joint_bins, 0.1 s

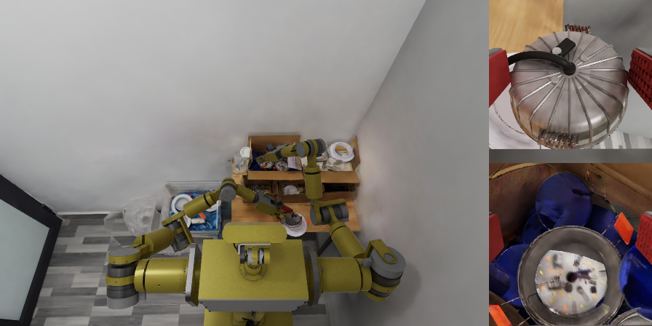R joints 159 -102 -92 -66 14 100 -20, 626 -74 145, 49 38 -79, 61 -79 0, 82. L joints -122 -104 152 -87 -60 61 5, 312 -202 88, -24 -86 -46, -88 0 47, 76. Camera -183 30 1258, 56 -1 -83, 0 -100 0

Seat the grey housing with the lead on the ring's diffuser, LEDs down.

128 128 128 128 128 128 128 255 128 124 135 128 145 131 141 217
